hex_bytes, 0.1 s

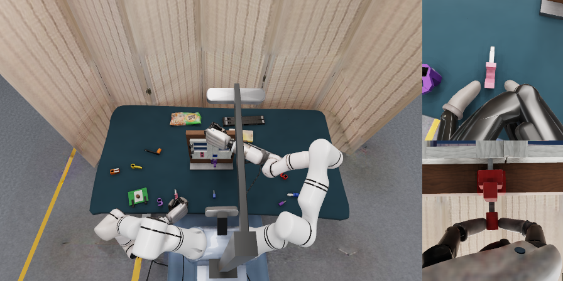R 25 894 601, -1 35 94, -100 -2 -1, 15, tips 14 96 115, 4 115 148, -8 78 94, -25 82 77, -43 76 77. L -172 1217 365, -15 72 67, 97 -3 25, 30, tips 20 94 119, 44 119 142, 34 75 79, 51 74 70, 61 80 51. Camera 1255, 0 86 51, 100 0 0

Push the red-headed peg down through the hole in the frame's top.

80C7FC805800800800FFF800800800800800800800800800800800800800800800800800800800800800B93800800800800800800800800800800800800800800800
